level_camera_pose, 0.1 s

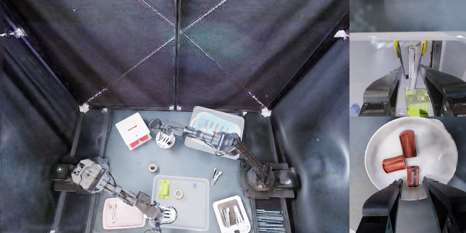R -20 1219 432, 0 100 0, 56 0 83, 29. L -45 1216 37, 15 99 -1, -99 15 8, 27. Camera 1250, 1 90 44, 100 -1 0
R495805358500600500556500583029 L489804259515599499401515508027

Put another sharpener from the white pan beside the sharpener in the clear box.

R495807358501600500556500583000 L488806260513599500401513508000
